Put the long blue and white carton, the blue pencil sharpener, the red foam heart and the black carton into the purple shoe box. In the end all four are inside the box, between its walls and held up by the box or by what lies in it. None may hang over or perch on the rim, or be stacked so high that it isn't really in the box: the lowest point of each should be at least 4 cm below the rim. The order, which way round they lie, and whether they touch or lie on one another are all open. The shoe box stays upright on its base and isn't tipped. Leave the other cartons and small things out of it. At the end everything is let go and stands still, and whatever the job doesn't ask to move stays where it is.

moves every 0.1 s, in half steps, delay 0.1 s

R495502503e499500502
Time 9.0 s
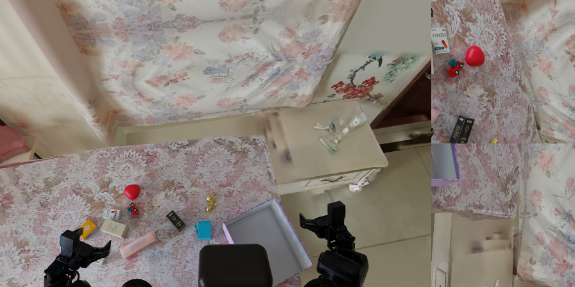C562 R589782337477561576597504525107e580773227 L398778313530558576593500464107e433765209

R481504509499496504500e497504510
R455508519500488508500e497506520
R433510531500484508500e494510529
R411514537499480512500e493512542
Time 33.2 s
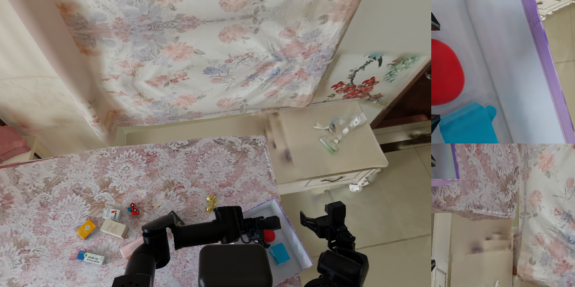C562 R589782338477561576597504526094e580773227 L556834324559581503506500400091e453760296

L500494500
hold
hold
hold
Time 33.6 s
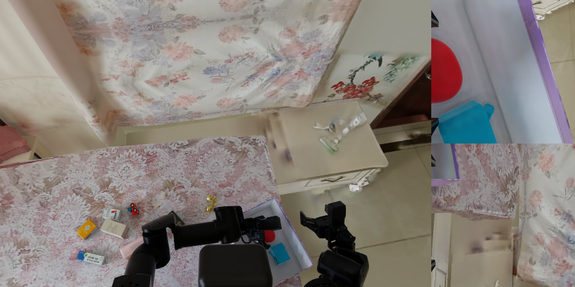C562 R589782338477561576597504526094e580773227 L557833324559581503505500400093e452760296

L499484502501500498500e491500502
L499444502498498491500e476498504
L499394502497498482500e457494505
L491360504500498479500e445492505
L479352500503500480500e441490502
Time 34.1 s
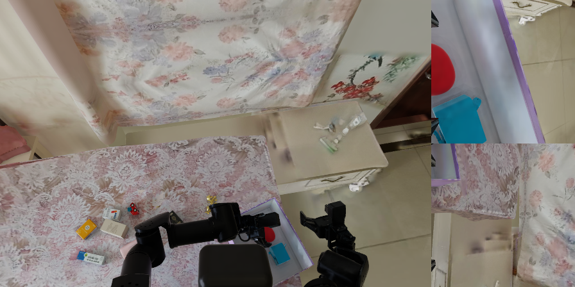C562 R589782338477561576597504526094e580773227 L556819323565576502506497400093e447759297

L475368499505502483500e448490502
L480414498505502489500e465492501
L492464500504500495500e484496500
L498492499
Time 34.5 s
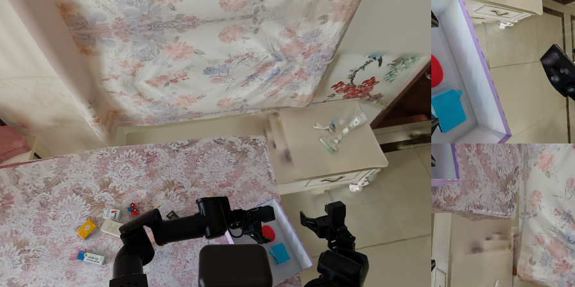C562 R589782338477561576597504526094e580773227 L552797323572570504506499400093e438758297

hold
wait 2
L499498504499500498500e496500499
L495498519498496493500e490506491
L484498541497488489500e482516476
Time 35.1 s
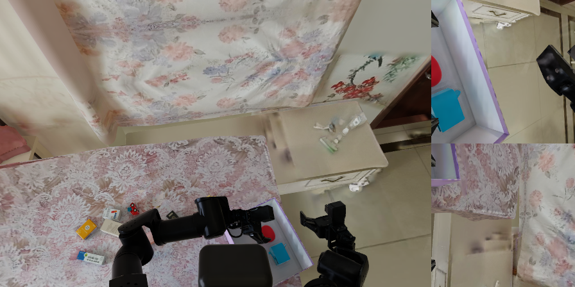C562 R589782338477561576597504526094e580773227 L552796324573568504506499400093e437758296

L468502562494480484500e473524463
L449508579493476479500e464528451
L422520595497472481500e457530438
L390532598499470481500e450530426
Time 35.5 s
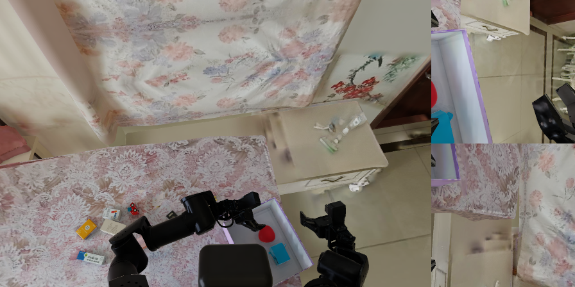C562 R589782338477561576597504526094e580773227 L547795335580560511516496401093e432761291

L356546593502470486500e443526416
L317566582506470493500e439520406
L288576561510474501500e435510399
L259588531509478511500e433500396
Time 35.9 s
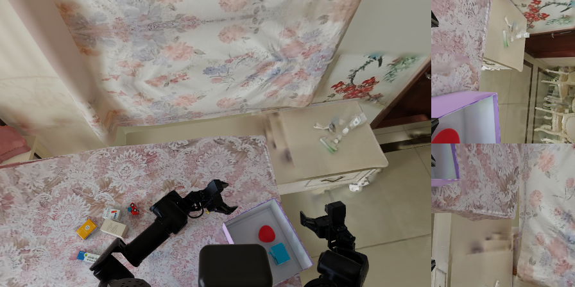C562 R589782338477561576597504526094e580773227 L520801355582549529534498406093e421766275

L243590497511486522500e432488394
L235588461508494531500e433476396
L233580430506500539500e434462401
L240568405500508544500e436452408
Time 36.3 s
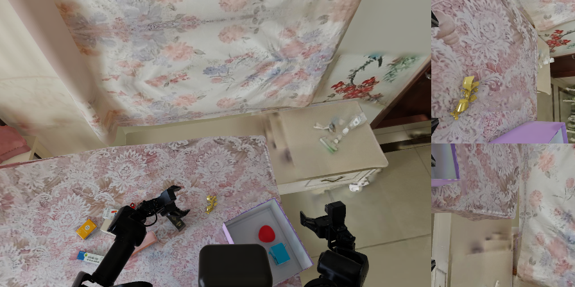C562 R589782338477561576597504526094e580773227 L464818355570558540540515409093e406763253

L254554384495516548500e441444419
L268536373490522551500e445438429
L286520366484526550500e450434440
L303504371480526548500e457434453
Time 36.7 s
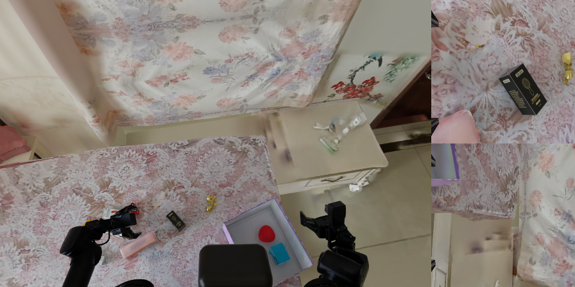C562 R589782338477561576597504526094e580773227 L416827332552581529518523404093e394752238

L327492377478526544500e463436463
L352482390477526537500e468442474
L372478406478524533500e474450482
L400476427482520528500e480460488
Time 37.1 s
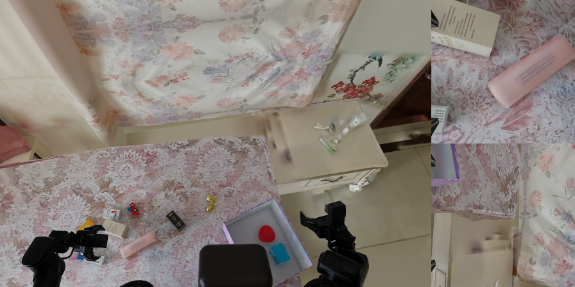C562 R589782338477561576597504526094e580773227 L383824309529595508493510401093e387740231

L430480445486514519500e486470490
L460488466491506510500e493482496
L481496484495502505500e497494497
L493500494
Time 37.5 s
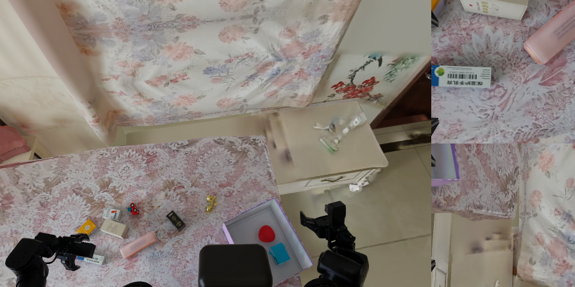C562 R589782338477561576597504526094e580773227 L371821300518598498484501401093e384734229

L497502497
L497502497
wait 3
L501512496500500500470
L503520497500500500470
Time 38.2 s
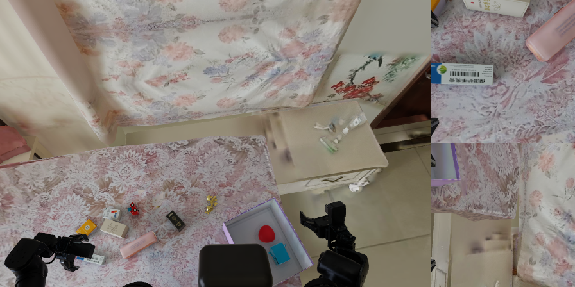C562 R589782338477561576597504526094e580773227 L370821300517598497483500401089e384734230

L507526496500500500479
L507530496500500500495
L507530496
L507528498
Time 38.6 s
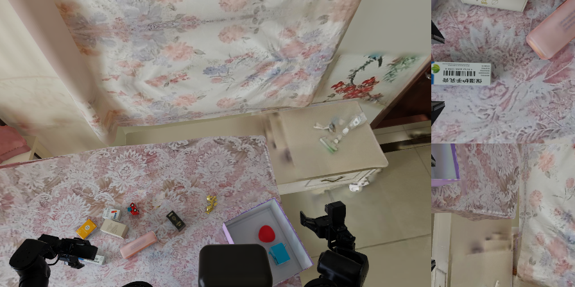C562 R589782338477561576597504526094e580773227 L371826299517599497483500401064e385736230

L507524498
L505522497
L505520497
L505518497
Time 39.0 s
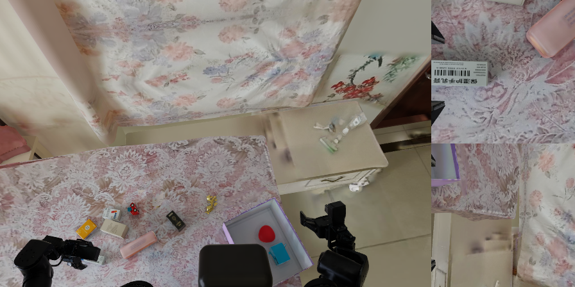C562 R589782338477561576597504526094e580773227 L372831299517599497483500401064e385737232

L505516497
L505516497
L505514497
L504514499
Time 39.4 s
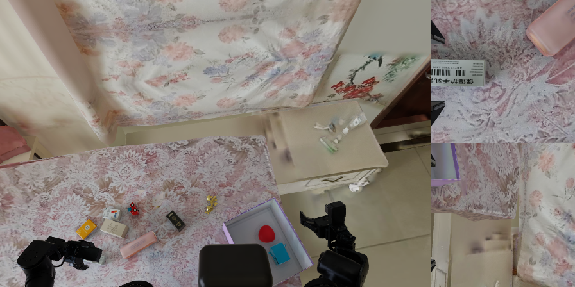C562 R589782338477561576597504526094e580773227 L373834299517599497483500401064e386739232

L502512499500502500500
L502510499
L502510499
L502508499
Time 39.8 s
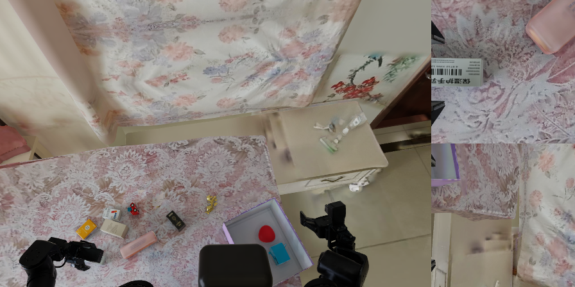C562 R589782338477561576597504526094e580773227 L373836299517599497482500402064e386739233

L502506499500500500460
L502508499500498500460
L502506499498498499465
L502504499498500499484
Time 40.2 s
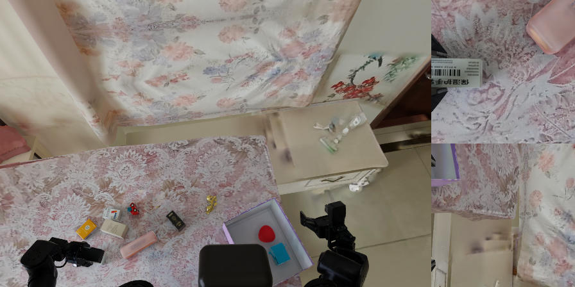C562 R589782338477561576597504526094e580773227 L373837299517599497482500402032e386740233

L501504498500500500486
L501502496500500500486
L501494498500500500486
L501484498
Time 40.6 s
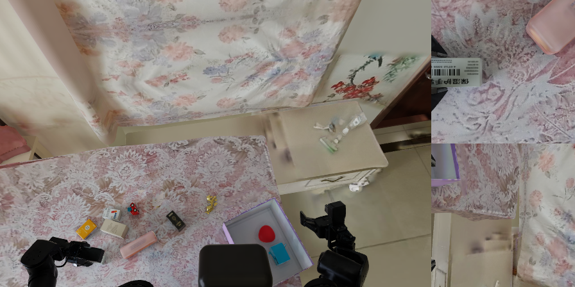C562 R589782338477561576597504526094e580773227 L373836299517599497482500402031e386740234

L501486498
L499494498
L501500498
hold
